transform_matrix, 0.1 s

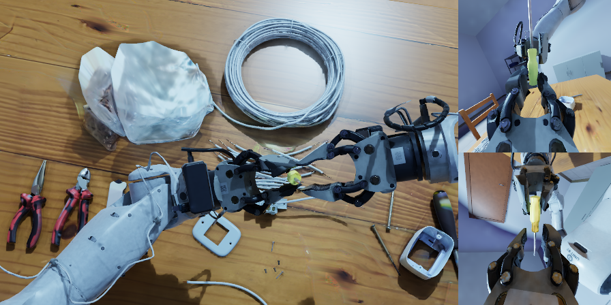R 418 -43 335, -25 92 -30, -88 -34 -33, 30. L 430 -29 283, 12 -84 53, -88 -34 -33, 17. Camera 188 19 1029, 33 6 -94, 16 -99 0
right matrix: 0.409 -0.879 -0.246 0.418 -0.178 -0.341 0.923 -0.043 -0.895 -0.334 -0.296 0.335; gripper: 0.030
left matrix: -0.458 -0.880 0.124 0.430 0.427 -0.340 -0.838 -0.029 0.780 -0.330 0.532 0.283; gripper: 0.017

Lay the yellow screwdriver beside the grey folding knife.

right matrix: 0.410 -0.878 -0.248 0.423 -0.180 -0.344 0.921 -0.063 -0.894 -0.333 -0.299 0.341; gripper: 0.031
left matrix: -0.447 -0.883 0.144 0.425 0.415 -0.347 -0.841 -0.008 0.792 -0.316 0.522 0.268; gripper: 0.000
